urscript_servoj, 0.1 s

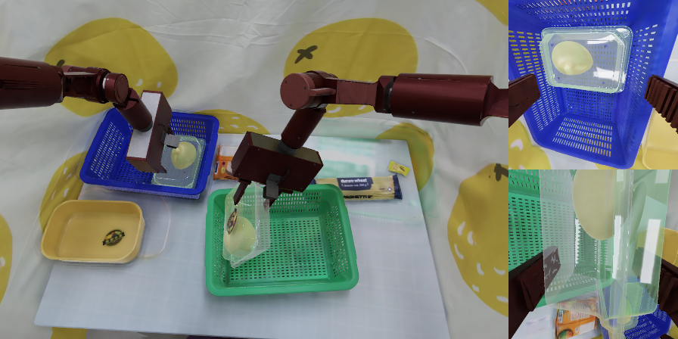R joints 35 96 -39 -78 -8 -57 35, 392 3 215, -31 40 -86, -6 90 44, 65. L joints 137 -91 -95 -88 4 -32 -93, 535 233 176, 22 -2 -98, -97 7 -22, 92. Camera 64 -19 890, 52 3 -86, 6 -100 0
servoj([0.6072, 1.6758, -0.6751, -1.3558, -0.1408, -1.0004, 0.6178]) # right
rq_move(74) # right
servoj([2.3883, -1.5954, -1.6518, -1.5410, 0.0751, -0.5604, -1.6317]) # left
rq_move(0) # left

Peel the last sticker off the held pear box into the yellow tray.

servoj([0.6122, 1.6764, -0.6933, -1.3292, -0.1156, -1.0202, 0.5792]) # right
rq_move(186) # right
servoj([2.3994, -1.5960, -1.6499, -1.5370, 0.0750, -0.5653, -1.6307]) # left
